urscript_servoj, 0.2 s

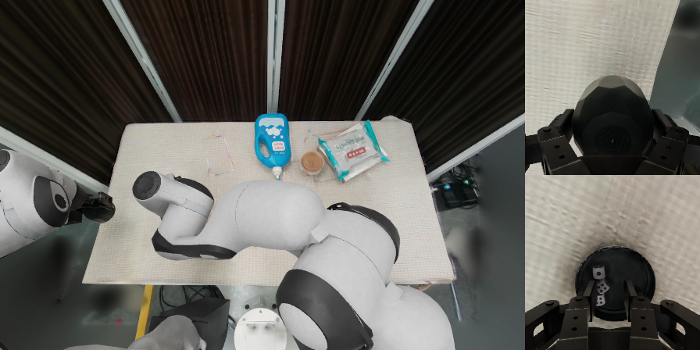R joints 24 44 35 -102 -35 135 2, 369 281 40, 1 -2 -100, 50 -87 2, 26. L joints 0 -3 40 -147 4 145 155, 345 531 143, 0 0 -100, -28 96 0, 69. Camera 205 12 908, 37 4 -93, 10 -99 0
servoj([0.4161, 0.7738, 0.6049, -1.7837, -0.6168, 2.3481, 0.0339]) # right
rq_move(176) # right
servoj([-0.0084, -0.0596, 0.6919, -2.5733, 0.0663, 2.5252, 2.7083]) # left
rq_move(47) # left

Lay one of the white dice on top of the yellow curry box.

servoj([0.4212, 0.7974, 0.5997, -1.7735, -0.6229, 2.3708, 0.0347]) # right
rq_move(175) # right
rq_move(166) # left
